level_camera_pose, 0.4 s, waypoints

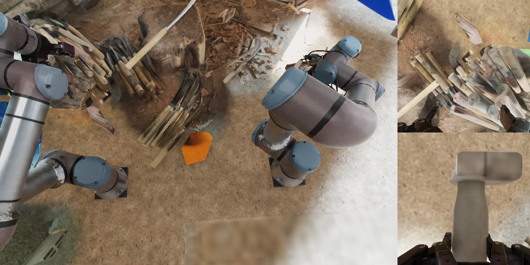R 470 949 639, -19 98 9, -88 -21 42, 50. L -500 644 579, -4 88 48, -100 0 -8, 87. Camera 1077, -1 92 40, 100 1 0
R618737410481598509412479542050 L375661395496588548400500492087

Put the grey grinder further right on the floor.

R654736432489598518451479585010 L375661395496588548400500492088
